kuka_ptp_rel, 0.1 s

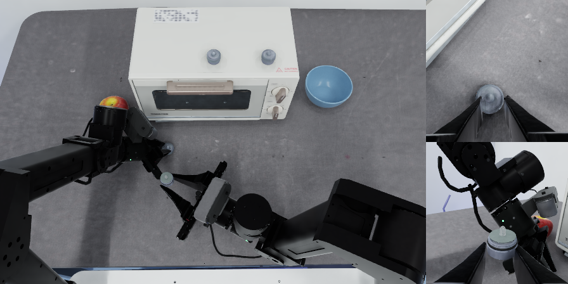R joints 62 113 33 80 2 -2, 232 107 135, 51 86 -1, 86 -51 1, 25. L joints -13 101 47 -3 27 36, 358 142 27, 36 -55 -75, -83 -56 1, 22. Camera 5 23 779, 44 0 -90, -2 -100 -1

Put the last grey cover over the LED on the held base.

R: GRIP(0.0)
L: PTP_REL {A1 -0.11, A2 0.21, A3 0.02, A4 0.24, A5 -0.07, A6 -0.09}
L: GRIP(21.4)
